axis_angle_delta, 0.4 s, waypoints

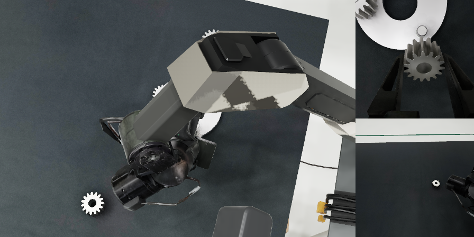R 305 92 59, -4 -53 -84, -100 7 0, 41. Camera 258 347 808, 10 -36 -93, -96 -27 0

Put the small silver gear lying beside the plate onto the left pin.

position: -0.4 -2.4 -0.9; rotation: -0.95 0.09 -0.31 0.6; gripper: 0.0
